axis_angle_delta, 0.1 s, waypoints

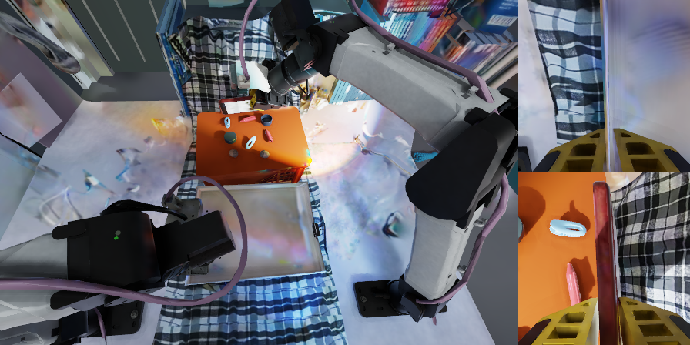R 451 -21 193, 30 56 -77, 91 8 41, 13. L 112 122 104, 20 1 -98, -1 -100 -1, 3. Camera 48 -1 561, 47 -5 -88, -5 -100 3

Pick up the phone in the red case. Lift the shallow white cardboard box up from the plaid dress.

right position: 0.7 0.6 -0.4; rotation: 0.68 -0.69 -0.25 1.5; gripper: 0.0
left position: 1.6 -0.7 0.3; rotation: -0.24 -0.74 0.62 3.2; gripper: 0.0
